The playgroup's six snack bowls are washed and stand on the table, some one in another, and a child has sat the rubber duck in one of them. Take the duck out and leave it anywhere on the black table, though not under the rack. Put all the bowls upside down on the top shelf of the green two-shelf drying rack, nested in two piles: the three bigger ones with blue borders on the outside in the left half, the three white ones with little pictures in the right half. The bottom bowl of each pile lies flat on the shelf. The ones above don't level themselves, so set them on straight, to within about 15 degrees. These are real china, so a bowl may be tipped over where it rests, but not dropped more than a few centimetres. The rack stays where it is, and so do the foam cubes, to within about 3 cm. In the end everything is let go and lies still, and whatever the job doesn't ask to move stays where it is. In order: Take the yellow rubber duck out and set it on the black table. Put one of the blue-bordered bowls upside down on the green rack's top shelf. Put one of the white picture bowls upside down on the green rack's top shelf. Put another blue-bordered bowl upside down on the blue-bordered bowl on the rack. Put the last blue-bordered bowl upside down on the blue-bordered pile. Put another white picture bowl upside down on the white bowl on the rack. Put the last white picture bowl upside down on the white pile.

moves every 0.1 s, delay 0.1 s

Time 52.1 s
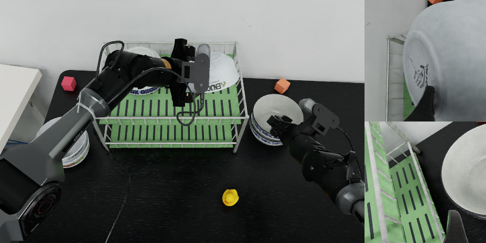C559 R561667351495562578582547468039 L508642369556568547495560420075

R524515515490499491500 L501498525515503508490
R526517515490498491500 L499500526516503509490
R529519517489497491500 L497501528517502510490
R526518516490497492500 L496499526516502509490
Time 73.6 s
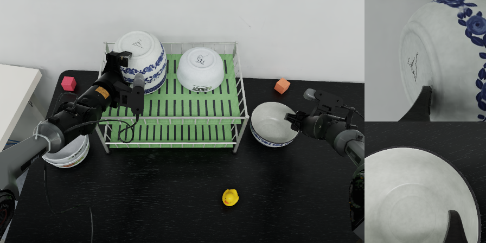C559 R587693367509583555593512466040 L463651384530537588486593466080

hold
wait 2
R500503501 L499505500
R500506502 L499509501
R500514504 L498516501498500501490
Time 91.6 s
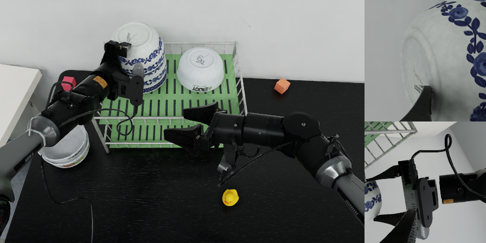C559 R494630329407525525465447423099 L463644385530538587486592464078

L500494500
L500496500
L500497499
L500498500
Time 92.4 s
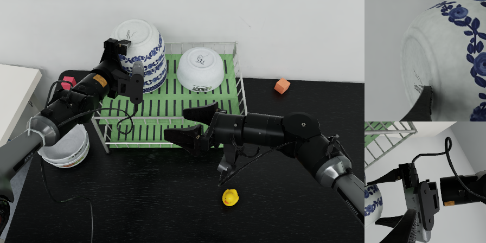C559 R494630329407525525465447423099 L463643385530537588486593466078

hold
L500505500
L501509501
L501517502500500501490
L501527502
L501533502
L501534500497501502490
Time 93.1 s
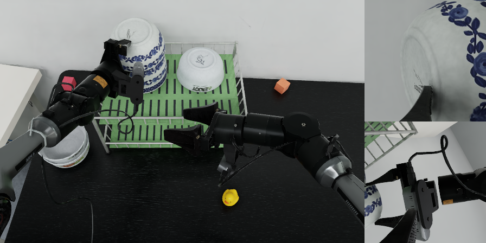C559 R494630329407525525465447423099 L463645386530534589487594468078

L501527500497501502490
L501519499
L501514500
L501514500
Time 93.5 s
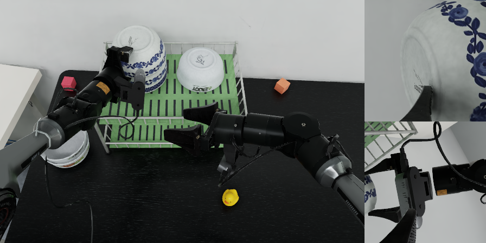C559 R494630329407525525465447423099 L464649386530535589485593468078

L501514500
L501514500
L501514500498500500514
L501513499497500500513
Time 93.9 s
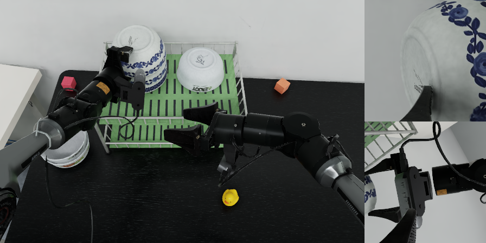C559 R494630329407525525465447423099 L464648386530535589486594468079

L500513499497500501510
L500518498494500502500
L499517497494500502500
L499516497495500502500
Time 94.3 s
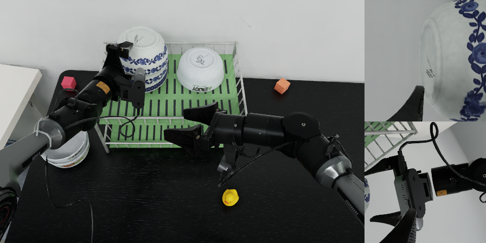C559 R494630329407525525465447423099 L464647386531532590487595471090

L499515499493500502500
L500512500492500502500
L500507501489500503500
L500501502487500504500
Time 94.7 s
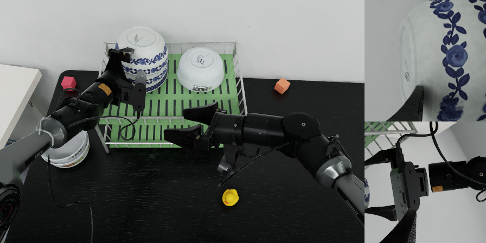C559 R494630329407525525465447423099 L464652386530539587485592464090

L499500500485499505510
L498499497484500506510
L497486492487500504505
L496472490491500503500
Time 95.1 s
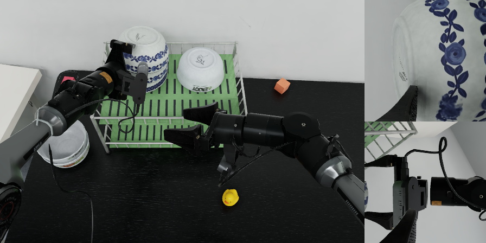C559 R494630329407525525465447423099 L464651386526556579480583448100

L490465487495497498500
L484458486498494494500
L476464485500488488500
L471472485499484484500
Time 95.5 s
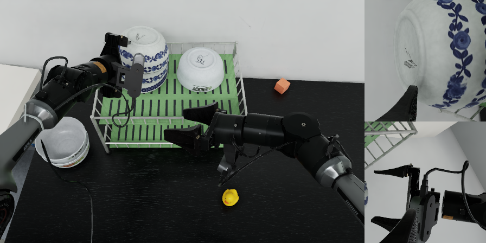C559 R494630329407525525465447423099 L460643382524560576486580442100

L468481485498482482500
L466488485498482482500
L466492485498482482460
L467493485498481482460
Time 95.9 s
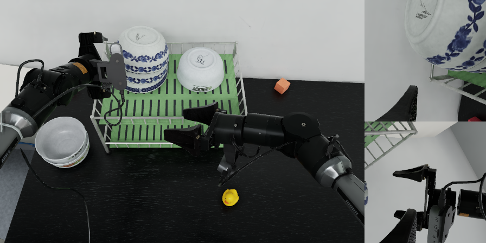C559 R494630329407525525465447423099 L451641379520560578509578438092

L468494486499481482460
L467496487499481482474
L467499488499481483488
L467501488499481483500
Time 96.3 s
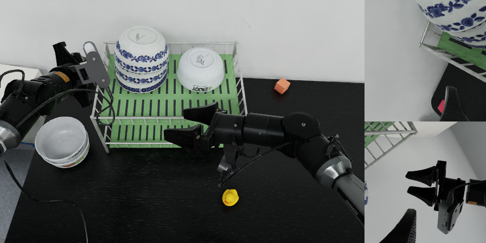C559 R494630329407525525465447423099 L440643374514561578536570439042

L469504488499480482500
L469506488499480482500
L470508488499480483500
L471510487499480483500
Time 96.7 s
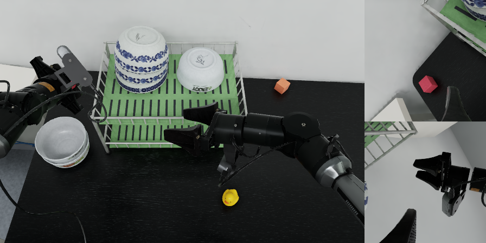C559 R494630329407525525465447423099 L428649369507564576564556447041

L472511487499480483500
L473511487499480484500
L474512487499480484500
L476512487500480484500
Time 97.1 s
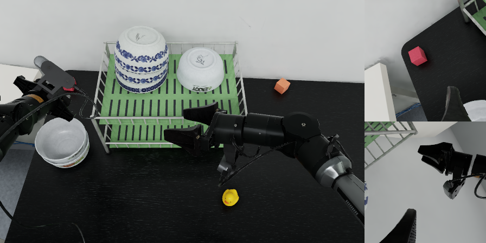C559 R494630329407525525465447423099 L421656365502568573581542459041

L476514487500480484500
L478514487500480484500
L479514486500480485500
L480515487500479485500
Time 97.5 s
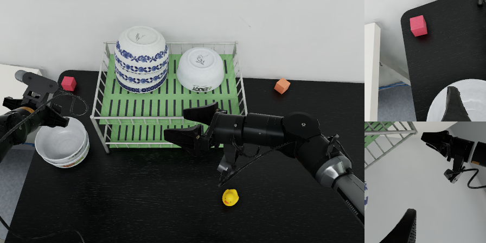C559 R494630329407525525465447423099 L413665360497572569595524480041

L480516487500479485500
L480517487499479485500
L480520487499480486500
L481523487498479486500
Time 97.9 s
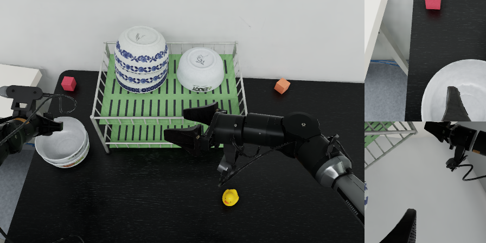C559 R494630329407525525465447423099 L407672355493575565600507503041

L482524487498479486500
L483521488498480487500
L487514491499486491500
L489511493499488493500
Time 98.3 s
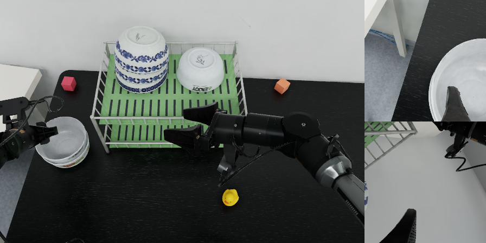C559 R494630329407525525465447423099 L402680350491580560597493524041

L491509494500489494500
L491509494500489495500
L492507495500491496500
L492506496500493497500
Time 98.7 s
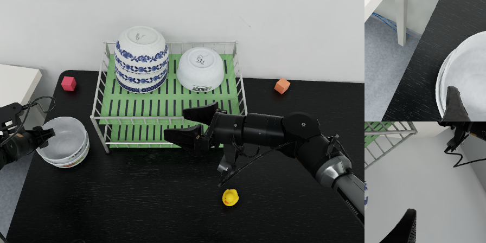C559 R494630329407525525465447423099 L400684348490582557592487536041

L493504496500495498500
L493504496500495498500
L494504496500494497500
L494504497500494498500
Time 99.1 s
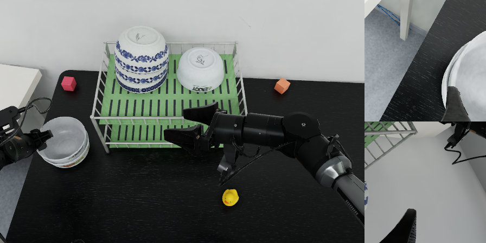C559 R494630329407525525465447423099 L398686347489583555590485541041

L495502498501496499500
L496500499
L497498500
L497498500
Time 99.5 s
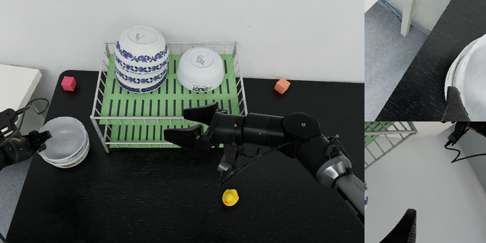C559 R494630329407525525465447423099 L398687346489583554588483545041

L497498501
L498498501
L498498501
L499498500
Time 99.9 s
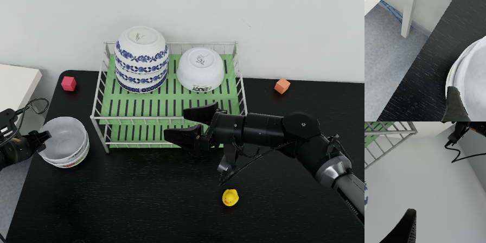C559 R494630329407525525465447423099 L398687346488583555588483545041

hold
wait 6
L499503502
L499509504
L499519506500498500489
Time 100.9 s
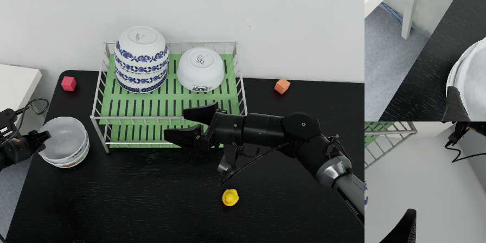C559 R494630329407525525465447423099 L397687347487582556589484544041

L500528507499496499489
L501529505499496498495
L503526503499497498500
L504519501
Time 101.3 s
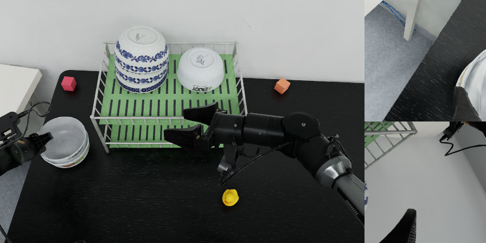C559 R494630329407525525465447423099 L396693348485582555587484547031

L504513500
L503509500
L503507500
L504506499499499499470
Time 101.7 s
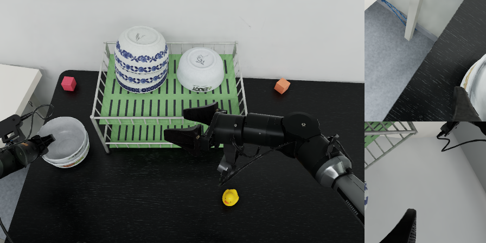C559 R494630329407525525465447423099 L396696349485582555586484548031

L504506499499500499470
L504505499499500499485
L503505499
L502504499
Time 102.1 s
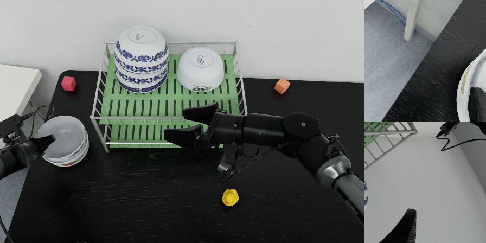C559 R494630329407525525465447423099 L396696349485582555586484548005

L502504499
L502497500
L501490501499501499496
L501474501500502499496
L500459501500504499496
L500443498506501498496
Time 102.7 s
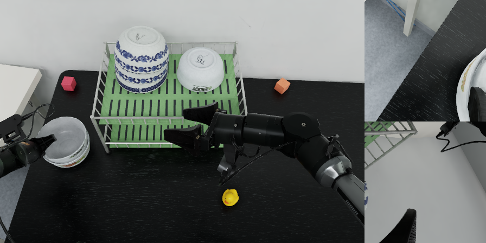C559 R494630329407525525465447423099 L398695347487584553586483548005

L499431496512498498496
L504428489518492494496
L509430482520488491496
L518437478521488488496
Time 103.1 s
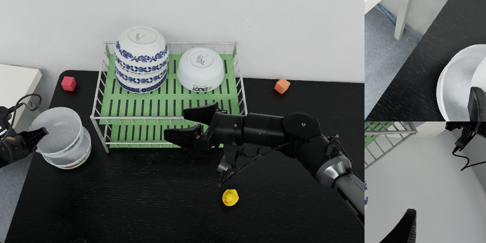C559 R494630329407525525465447423099 L400675343490578561584473548005

L523443478522488486496
L529452484522491485496
L534458490522494484496
L527466496518496488496
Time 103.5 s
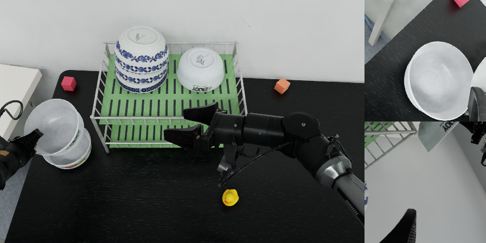C559 R494630329407525525465447423099 L410664335496568573573452549005

L528469502519498488496
L532470505520499487496
L528471506519500489496
L530473507519500488496
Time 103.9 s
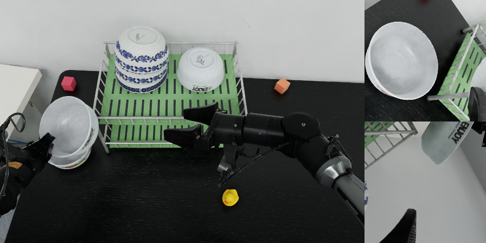C559 R494630329407525525465447423099 L422661334505559581566437541005

L533474509519500486496
L531475509518500486496
L532476510518500485496
L535478511518501485496
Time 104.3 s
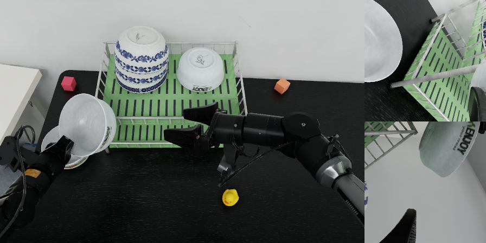C559 R494630329407525525465447423099 L434659335515547587556424532005

L535479511517502486496
L536478510517503485496
L538477510518503484496
L537476509517503484496
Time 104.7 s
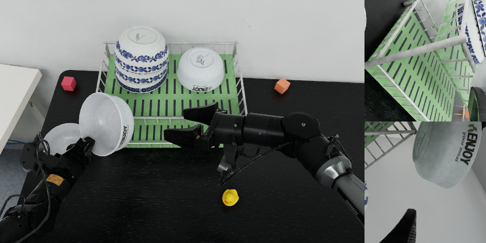C559 R494630329407525525465447423099 L446660336523537590547415523005

L534475508516502485496
L529475507515502487496
L524476506514501488496
L519477505512500489496
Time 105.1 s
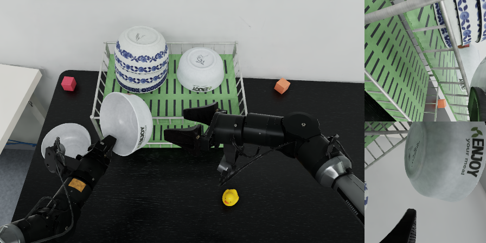C559 R494630329407525525465447423099 L459659336532524592536407511005

L515478505511500490496
L510478505510499492496
L508478505509499492496
L507478504509499493496
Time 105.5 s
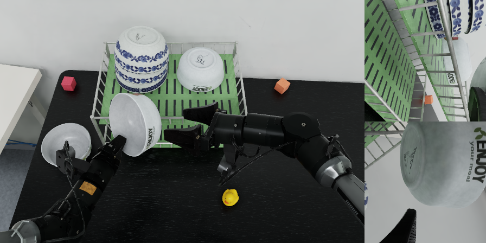C559 R494630329407525525465447423099 L463659336534519592531405508005

L508478504509500493496
L508478504509500492496
L508477504509500492496
L507477504509500493496
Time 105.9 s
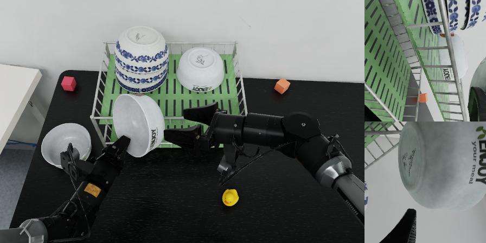C559 R494630329407525525465447423099 L466659336536516592527404506005

L504477504508500495496
L502477505508499496496
L502478505507499496496
L502478504507499496496
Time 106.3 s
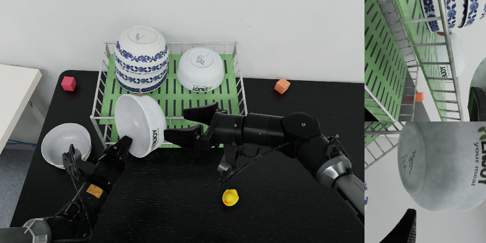C559 R494630329407525525465447423099 L466659336536515592527404505005

L501477505507499496496
L500480504506499496496
L499485503505499497496
L499490502503499499496
